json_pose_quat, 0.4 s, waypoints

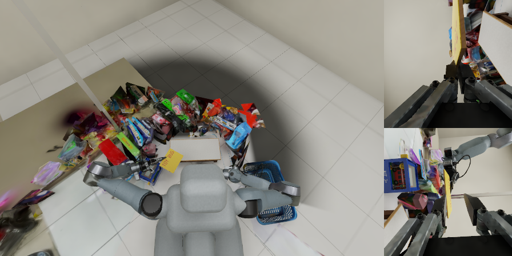R 259 22 358, 17 98 1, 0 -1 100, 30. L 364 223 348, 33 -94 -5, 8 8 -99, 4. Camera -85 35 1647, 47 -1 -88, -3 -100 -1
{"right": {"position": [0.259, 0.022, 0.358], "rotation": [0.060, 0.063, 0.702, 0.707], "gripper": 0.030}, "left": {"position": [0.364, 0.223, 0.348], "rotation": [0.152, -0.086, 0.720, -0.671], "gripper": 0.004}}

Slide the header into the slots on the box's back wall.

{"right": {"position": [0.258, -0.032, 0.365], "rotation": [0.060, 0.063, 0.703, 0.706]}, "left": {"position": [0.364, 0.244, 0.350], "rotation": [0.205, -0.068, 0.748, -0.628], "gripper": 0.000}}
